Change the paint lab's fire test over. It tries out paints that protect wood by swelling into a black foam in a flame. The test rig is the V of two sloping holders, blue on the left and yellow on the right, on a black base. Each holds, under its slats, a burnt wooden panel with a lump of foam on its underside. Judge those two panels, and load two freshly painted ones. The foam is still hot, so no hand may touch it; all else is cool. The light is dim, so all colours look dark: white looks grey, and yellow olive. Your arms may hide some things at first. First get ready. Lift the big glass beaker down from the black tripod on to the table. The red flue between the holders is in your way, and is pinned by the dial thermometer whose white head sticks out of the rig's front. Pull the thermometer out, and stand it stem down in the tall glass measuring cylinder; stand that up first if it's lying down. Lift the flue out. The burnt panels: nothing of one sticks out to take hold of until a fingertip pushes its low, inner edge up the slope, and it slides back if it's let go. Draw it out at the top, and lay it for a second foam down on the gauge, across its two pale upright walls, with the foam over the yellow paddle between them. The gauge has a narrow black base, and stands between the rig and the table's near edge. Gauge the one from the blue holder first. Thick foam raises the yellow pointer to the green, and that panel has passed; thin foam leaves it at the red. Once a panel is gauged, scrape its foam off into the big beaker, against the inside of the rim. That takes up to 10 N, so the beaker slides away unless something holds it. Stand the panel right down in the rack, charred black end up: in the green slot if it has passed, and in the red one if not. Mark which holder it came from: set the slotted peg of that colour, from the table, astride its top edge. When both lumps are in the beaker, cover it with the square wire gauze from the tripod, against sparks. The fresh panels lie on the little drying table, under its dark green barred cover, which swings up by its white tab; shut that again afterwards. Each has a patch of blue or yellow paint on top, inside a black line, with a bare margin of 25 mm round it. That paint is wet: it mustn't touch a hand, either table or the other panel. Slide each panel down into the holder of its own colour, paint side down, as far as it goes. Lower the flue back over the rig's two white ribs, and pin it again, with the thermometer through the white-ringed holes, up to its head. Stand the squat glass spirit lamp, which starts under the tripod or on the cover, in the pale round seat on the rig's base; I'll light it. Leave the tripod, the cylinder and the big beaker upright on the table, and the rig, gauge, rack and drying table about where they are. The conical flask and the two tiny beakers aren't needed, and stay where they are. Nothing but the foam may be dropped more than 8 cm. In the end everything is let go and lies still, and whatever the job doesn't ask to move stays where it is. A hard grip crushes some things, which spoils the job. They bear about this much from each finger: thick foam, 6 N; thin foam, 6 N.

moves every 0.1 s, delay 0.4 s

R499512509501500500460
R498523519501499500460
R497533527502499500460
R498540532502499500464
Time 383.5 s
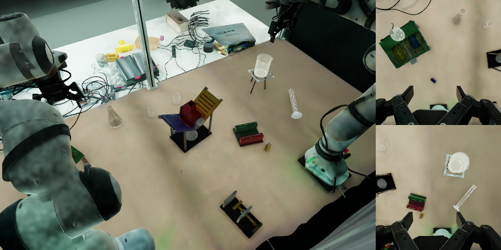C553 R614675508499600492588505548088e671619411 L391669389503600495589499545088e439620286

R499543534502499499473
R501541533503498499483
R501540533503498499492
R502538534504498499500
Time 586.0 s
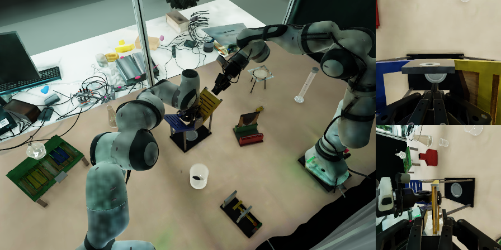C553 R536727471437558448545582536034e642630424 L506758446504600503577495563000e452656341

L514490508501500496500
L513493505501500496500
L512494504500500496500
L512495504500500495500
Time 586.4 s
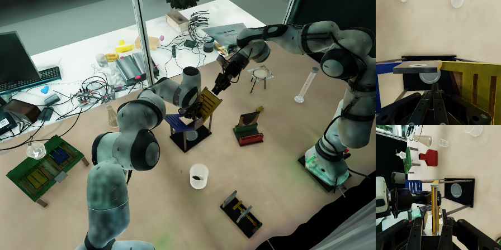C553 R536727471437558448544582537034e642630424 L509754450506600507577491563000e453656341

L513494504500500495500
L514494504500500495500
L515494503500500495500
L513495502500500495500
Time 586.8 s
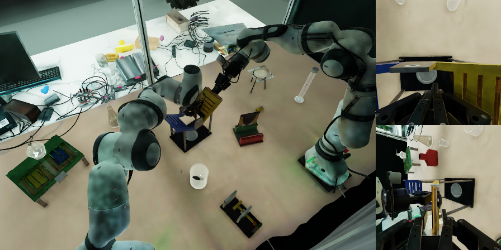C553 R536727471437558448544582537034e642630424 L510752452507599509577489563000e454656341

L512497500499500495500
L510498499499500496500
L510498499499500496500
L510498499499500496500
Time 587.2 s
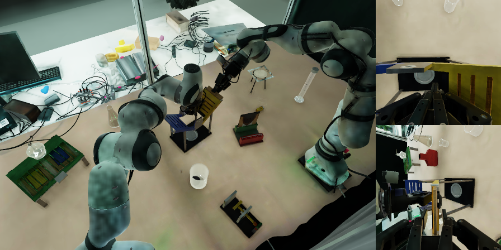C553 R536727471437558448544582537034e642630424 L512751454508599510577487563000e454657341

L510498499499500496500
L508499498499500496500
L505500498
hold
hold
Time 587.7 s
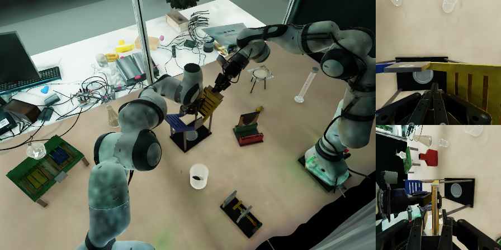C553 R536727471437558448544582537034e642630424 L513750454509599511577486563000e454657341

hold
L498499500
L498500500
hold
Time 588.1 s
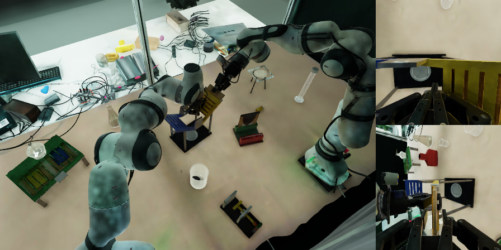C553 R536727471437558448544582537034e642630424 L515750453512599510576485563000e454657342

hold
hold
hold
R500499500500500500466
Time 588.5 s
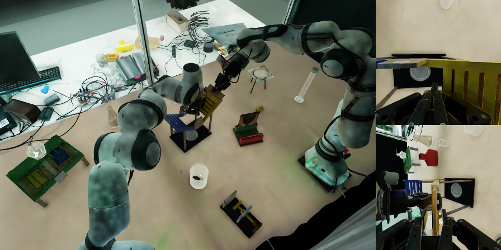C553 R536727471437558448544582537034e642630424 L515750454512599510576484563000e454658342

R500499501500500500466
R500499501500500500468
R500499501500500500478
R500499501500500500488
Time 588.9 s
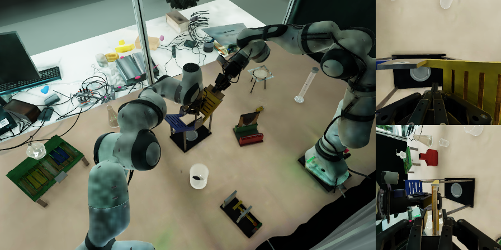C553 R536727471437557448544582536033e642630424 L515750454512599510576484563000e454658342

R500499501500500500494
R500499501500500500494
R500499501500500500494
hold
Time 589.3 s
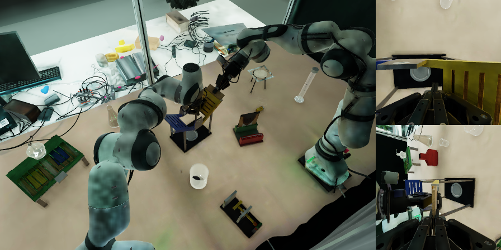C553 R536727471437557448544582536006e642630424 L515750454512599510576484563000e453657342

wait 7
R506495505 L493488494
R511491508 L487477489
R514488510 L486462487
R516487510 L486451485
R516487510 L489445484
R513490507 L492456484
R515489508 L492460478498499501540
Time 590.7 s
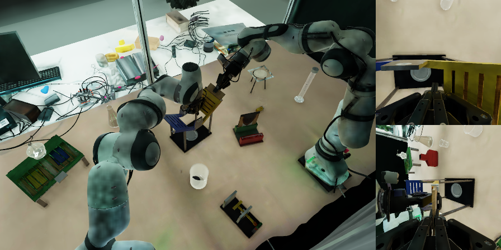C553 R537726472436557448544582536006e643629424 L514748454513599510576483563000e453656341

R517488509 L490464472497496499540
R518487510 L488465469496495498540
R519486511 L484468461496492497540
R519486511 L481471454495490496540
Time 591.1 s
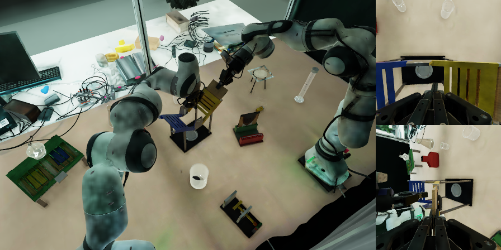C553 R540722475435556448543583535006e645628425 L511734453513598511576483563002e451650336

R519486510 L480475447495488496540
R515490506 L483482455496489498540
R515490506501498497494 L483483454497488498537
R515490507501498497494 L485483454497487497527
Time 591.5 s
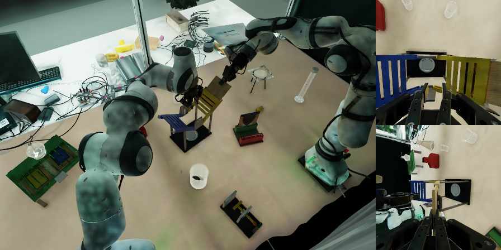C553 R545719479435556449543583536006e647628425 L509725447517598509572481567038e449643331

R517489509501499497494 L484481451497486495517
R514491507 L485484460498489497507
R516490507 L483485458499488497500
R517489508500499497494 L484486456498488496500
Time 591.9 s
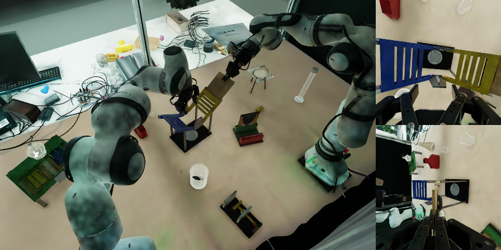C553 R549715482435556448542583536006e650627425 L504719436521598506565482574077e446634321

R518487509500499497494 L484486451498487495500
R520486511500499497494 L481488448498487494500
R520485512500499497494 L479492446497487493500
R519486511501499497494 L479495448498488493500
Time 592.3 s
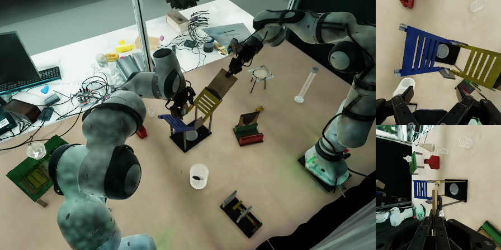C553 R552712485435556449542583536006e651626426 L500714425527596504555482582088e446627309

R519486511501499497494 L478501448497489492500
R519486510501499497494 L478506447497490491500
R518487509500499497494 L480508449496491491500
R514482494499498498494 L482513448496492489500
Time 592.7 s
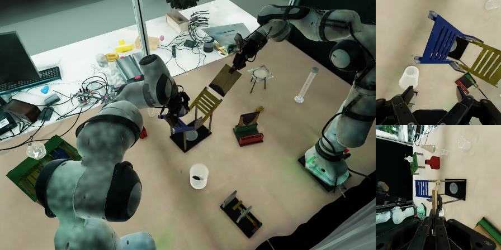C553 R557707489434555448542583536006e653626426 L497711413536593503542481589088e448622296

R510478479498497498494 L483516449495493488500
R506475467498496499494 L485519449495494487500
R505475458497496500494 L485521450495495487500
R504478452497497500494 L487522451496495486500
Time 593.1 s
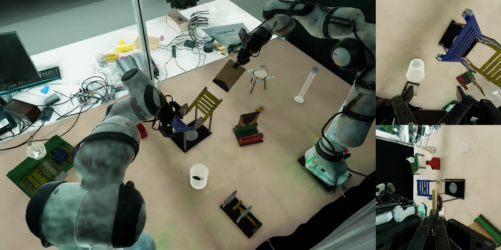C553 R562702493434555448542584536006e655625427 L491713401546589503530481594088e452620283

R505481447496497500494 L488522451496495486500
R505489458497498500494 L493515463497497490500
R505497458498498500494 L493514463497497489500
R505504457498498500494 L493514463497496488500
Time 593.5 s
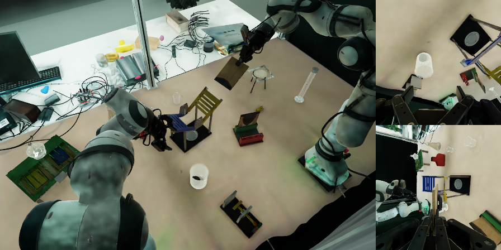C553 R563694487435552445539585535006e659624424 L486719388558582502520483597088e453619275

R504508452498498500494 L492518458496495486500
R502509462 L493513466497497489500
R502515461499499501494 L493514465497497488500
R502520459499499501494 L494514465497497487500
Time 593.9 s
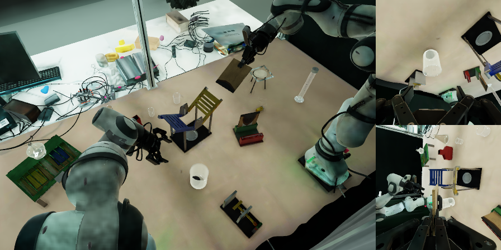C553 R564689476436548440535588532006e666621420 L482726378567574502513485598088e453619271

R502525454499499502494 L493517461496496485500
R500521463 L495513469497497488500
R499521462499500503494 L494514469497497488500
R498521460498500504494 L495515469496497486500
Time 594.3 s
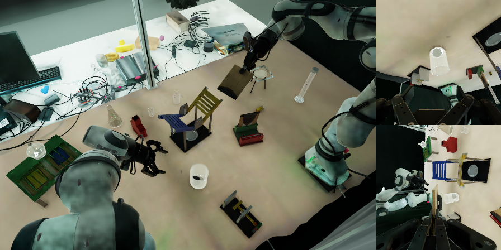C553 R565691465437545436533589530006e670620416 L478732368576565503506488599088e452619270

R498523456498500505494 L493518465496496484500
R498520464499501504494 L495515472497497487500
R499521462499500504494 L494516472496496486500
R499521460499500504494 L494517471496496485500
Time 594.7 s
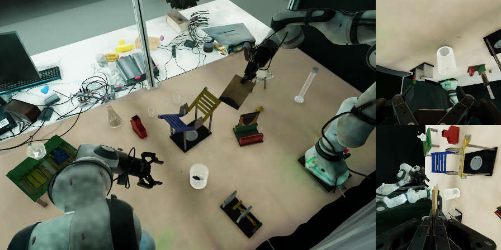C553 R566697455439542433532591528006e673619414 L475738359582556505500491600088e450619271

R499523456498500504494 L493519466496496483500
R499519464499501503494 L494516472497498486500
R499521463499500503494 L497510481497500490500
R499521462499500504494 L500503490498502494500
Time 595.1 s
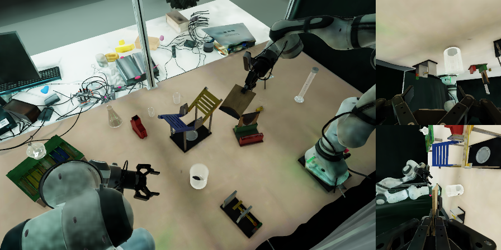C553 R566702444439538430528593526006e675619413 L472743350588546508494495600088e446619276

R499524457499500504494 L502498495499503497500
R499520465499501503494 L502495497500504498500
R500522463499500503494 L501494498500504498500
R501522462499500503494 L501494498500504498500
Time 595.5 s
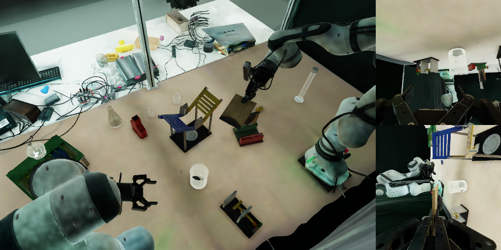C553 R566708434440533428524594523006e675619412 L470749343592536512488499599088e439619283

R500525458499500503494 L500496498500503499500
R500522466 L499498499
R500524464500500502494
R500526463499499503494
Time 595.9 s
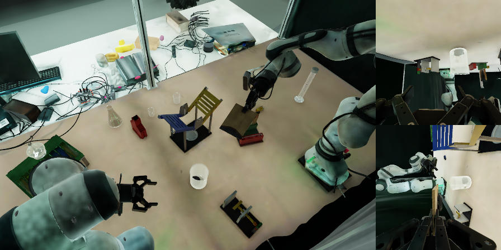C553 R566713423440528425521596519006e675619411 L470749342593535511489500599088e438620284

R500530458499499503494
R500527466
R500529465499499501494
R500529464499499502494
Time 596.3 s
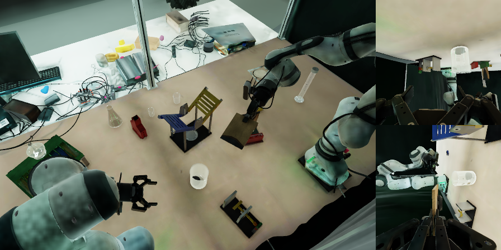C553 R566717412440524423517597517006e674619411 L470748342593535509491499600088e438620284

R500531459499498502494
R501527466
R501528464499498501494
R501527463498498502494
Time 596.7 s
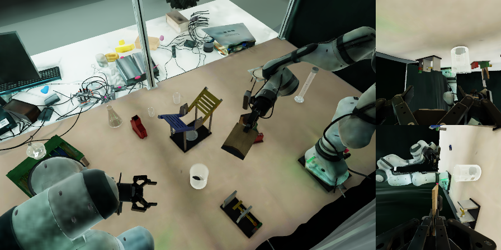C553 R566723402441519422513598514006e670619411 L470748342594534509491500600088e438620284

R501529457497497503494
R502525464497498502494
R503527463497497502494
R503528462497498502494
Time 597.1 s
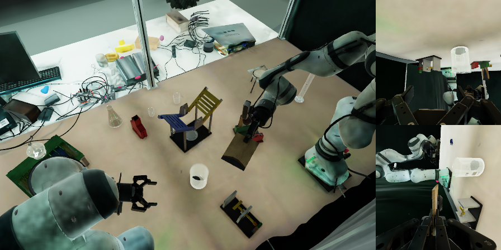C553 R566729392442516420511599512006e664620411 L470748342594534509491500600088e438620284

R503529457497497503494
R503526464498498502494
R504527462498497502494
R503527461498497502494
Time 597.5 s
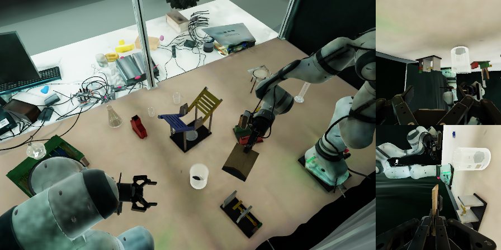C553 R566735382444512418508599509006e655622412 L470748342594534509491500600088e438620284

R502528459497497502494
R502525465498497502494
R501525468498497502494
R500522472499498502494
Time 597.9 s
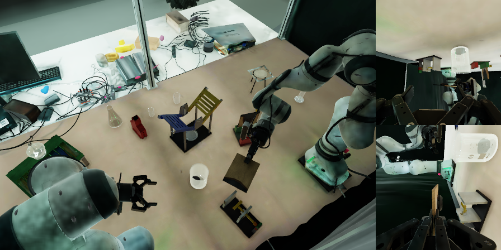C553 R566740372445507417505600506006e646625411 L470748342594534509491500600088e438620284

R499520475
R500519476499498501494
R501516479
R501515482
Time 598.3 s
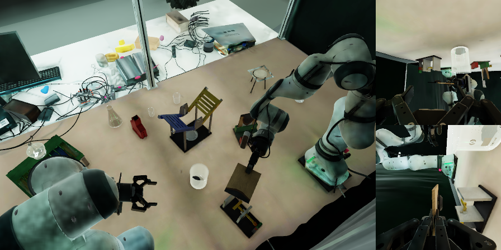C553 R567745362447503415502600503006e638629410 L470748342594534509491500600088e438620284

R501514484
R501512485500498500494
R501512484
R502512484500498501494
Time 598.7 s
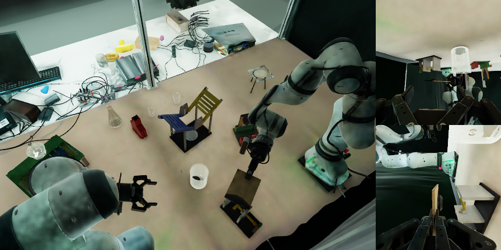C553 R566749357448501415500600501006e632632409 L470748342594534509491500600088e438620284

R502511486
R502510489
R502509492
R502507493
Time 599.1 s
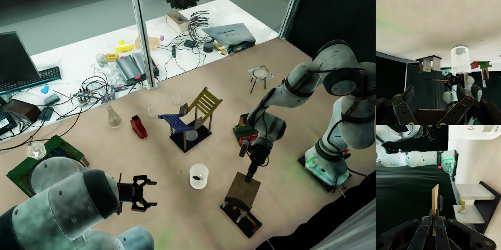C553 R566750354448500414500600500006e629634408 L470748342594534509491500600088e438620284

R502506493
R502506493
R502506493
R502505495
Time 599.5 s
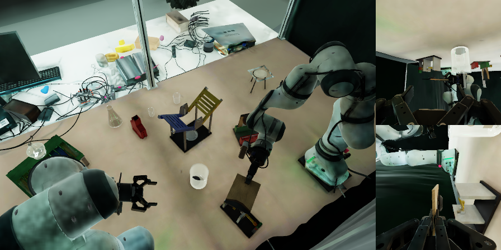C553 R566751353449499414499600500006e628635408 L470748342594534509491500600088e438620284

R501504498
hold
hold
hold
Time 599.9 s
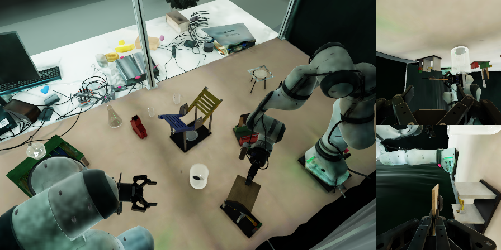C553 R567752352449500414499600500006e627635408 L470748342594534509491500600088e438620284

hold
R500510501500501500494
R499518502
R499524502500502499494
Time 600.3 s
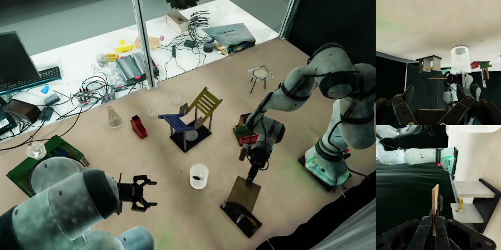C553 R567753351449500414499600500006e626636407 L470748342594534509491500600088e438620284

R499520501
R499517501
R499513500498502501494
R498510500
R499509501
R499509501
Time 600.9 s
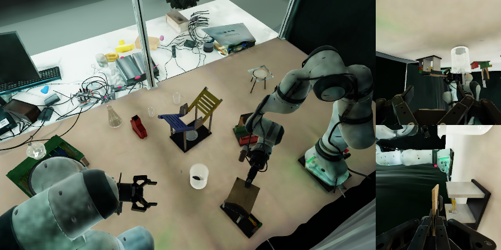C553 R567759352448502414500600502006e622639408 L470748342594534509491500600088e438620284

R498508501
R498508502498502500494
R498507502
R499505502
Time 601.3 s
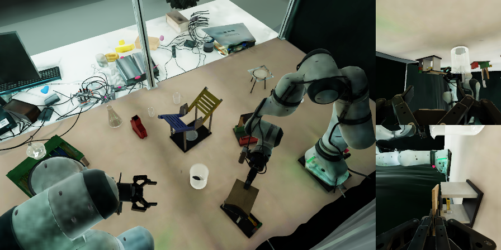C553 R567763351447501415500600502006e619643408 L470748342594534509491500600088e438620284

R499504503
R499503503
R500503503
R500503503
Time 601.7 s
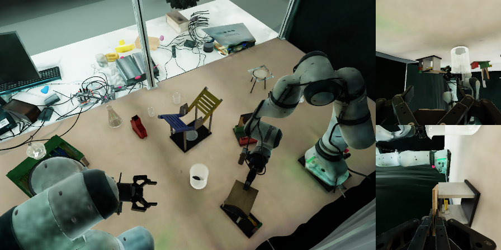C553 R566765351447500415500600500006e616645408 L470748342594534509491500600088e438620284

R500503503
R500502503500501500528
R500502503500501500528
R500501502500500500527
R500499500500500500518
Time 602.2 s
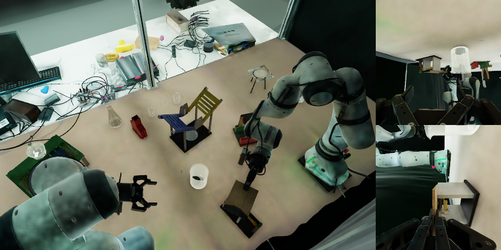C553 R566765351447500415500600500006e616646408 L470748342594534509491500600088e438620284

R500497498500499500509
R501496497
R501497497
R501497497
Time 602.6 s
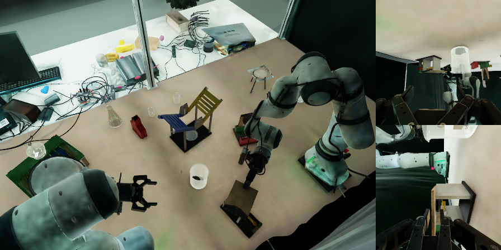C553 R566766352445500416500600500029e615647409 L470748342594534509491500600088e438620284

R501497498
R501497499
R501497499
R501497499
R501498499
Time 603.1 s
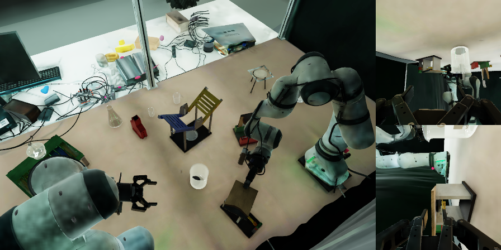C553 R566766352445500416500600500034e615647409 L470748342594534509491500600088e438620284

R501498499
R502499499
hold
R502500500
R502501501
R502501501
R502501501
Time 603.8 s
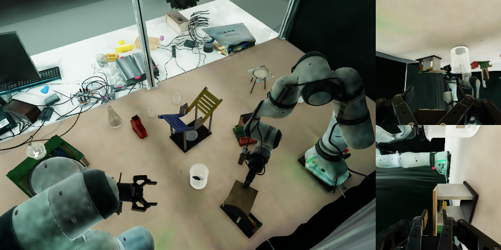C553 R566765352446500416499600500034e616646409 L470748342594534509491500600088e438620284

R502501501
R501501501
R501500502
hold
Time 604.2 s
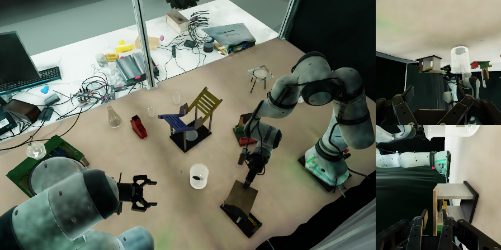C553 R566765351446500416500600500034e616646409 L470748342594534509491500600088e438620284

hold
hold
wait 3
R500501499500500500466
R500501500500500500466
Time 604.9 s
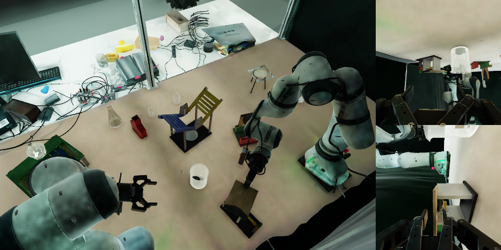C553 R566765352446500416500600500034e616646409 L470748342594534509491500600088e438620284

R500501500500500500469
R500501500500500500479
R500500500500500500488
R500500500500500501494
R500500500500500501494
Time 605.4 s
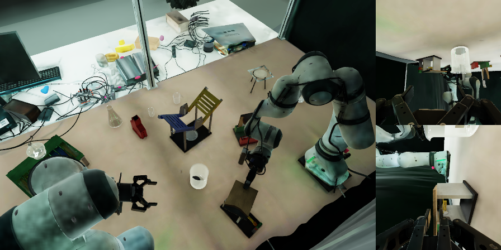C553 R566765352446500416500600500017e616646409 L470748342594534509491500600088e438620284

R500500500500500500494
R500500500
hold
R500500500
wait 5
R500485499 L508505509500502500500
R500470499 L516510519500505500500
R500456499 L523515527500507500500
R500461499 L519514523500507499500
R494459505500503500494 L521518527499508498500
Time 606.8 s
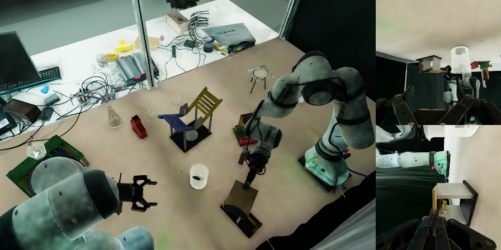C553 R566765352446500416500600500006e617645409 L470748342593534509491500600088e438620285

R488459510500506500494 L522521531499508498500
R484462514500508500494 L523522533499508498500
R476463521500512500494 L526523535499509498500
R470465527499515500494 L527524536499509498500
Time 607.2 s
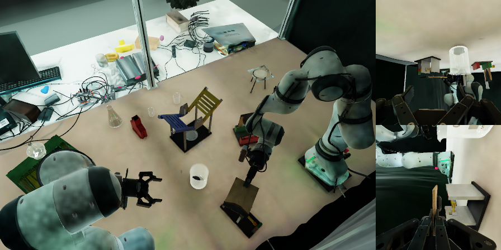C553 R565757352446500416500600500006e623639408 L475750347593536505495499600088e438621289

R466466531499517500494 L528525537499509498500
R463472534499518500494 L529526539498509498500
R462477536499519499494 L530528540498510498500
R464482533498517499494 L528527538498509498500
